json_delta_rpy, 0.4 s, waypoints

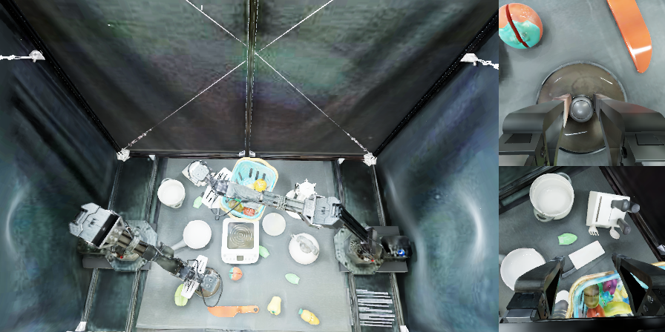R 199 147 189, 37 46 -81, 85 -52 10, 65. L -139 148 28, -19 -44 -88, -93 37 1, 24. Camera -211 11 1255, 43 -2 -90, 1 -100 2

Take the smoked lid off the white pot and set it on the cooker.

{"right": {"position": {"x": 0.0, "y": -0.1, "z": -0.2}}, "left": {"position": {"x": -1.6, "y": -3.9, "z": 0.9}, "rotation": {"roll": -0.8, "pitch": 0.2, "yaw": -0.2}, "grip": 0.20}}
